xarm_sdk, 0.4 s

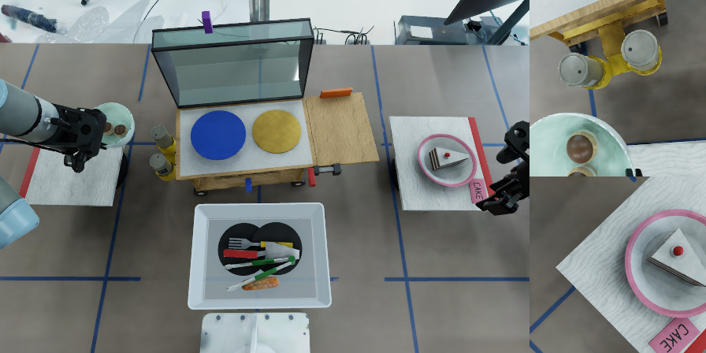R 344 -516 212, 0 0 -100, 68 -73 0, 56. L 492 353 201, 23 -4 -97, -96 18 -24, 4. Camera 177 -26 811, 35 -1 -94, -2 -100 0
right.set_servo_cartesian([344.0, -516.0, 211.5, 179.9, 0.0, 42.8])
right.set_gripper_position(540)
left.set_servo_cartesian([492.3, 352.9, 201.3, -166.4, 0.0, -100.5])
left.set_gripper_position(36)

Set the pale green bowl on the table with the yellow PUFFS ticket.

right.set_servo_cartesian([344.0, -515.8, 211.4, 179.9, 0.0, 42.8])
right.set_gripper_position(547)
left.set_servo_cartesian([467.0, 480.2, 183.4, -165.9, -0.3, -100.5])
left.set_gripper_position(0)
